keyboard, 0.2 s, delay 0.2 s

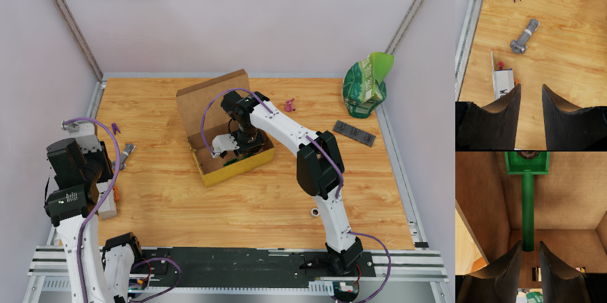R 79 879 521, -3 100 1, -41 -2 91, 23. L -347 726 384, -13 58 81, 99 -1 17, 23. Camera 956, -1 87 50, 100 1 0

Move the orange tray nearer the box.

R> d5 r11 w2 e3 x1
